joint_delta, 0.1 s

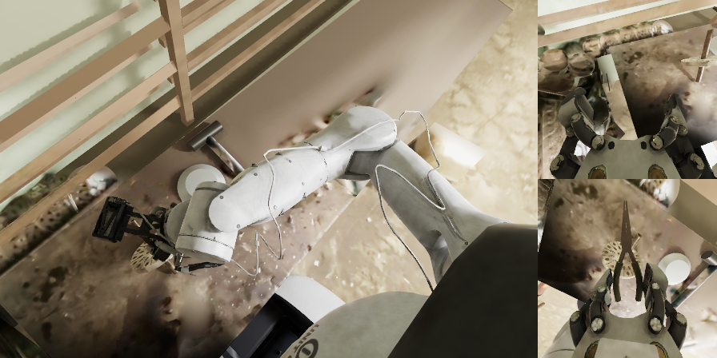R joints -14 -67 14 -107 -32 47 79, 423 23 167, 41 25 -88, 52 -85 0, 53. L joints 109 -80 -122 -134 51 -29 -60, 363 337 165, 81 -23 -54, -27 -96 1, 120. Camera 244 33 856, 14 -34 -93, -72 -67 14

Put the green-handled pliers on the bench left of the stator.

R511450490541500499496459
